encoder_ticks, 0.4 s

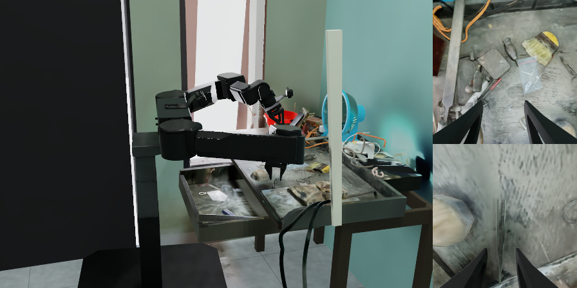R joints -93 27 104 -111 -92 -16 70, 491 -40 26, 4 11 -99, 92 -38 0, 34. L joints 94 -43 -84 121 68 78 -90, 562 191 175, 50 0 -87, 1 -100 1, 49. Torso joints 200. Base. Camera 21 -1754 806, 13 93 -34, 99 -14 0
990,2352,3231,787,1003,1865,2842,34,3115,1564,1098,3426,2825,2936,1029,49,200,0,0,2048

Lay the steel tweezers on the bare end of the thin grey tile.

990,2347,3236,789,1003,1865,2835,34,3115,1564,1098,3426,2825,2936,1029,50,200,0,0,2048
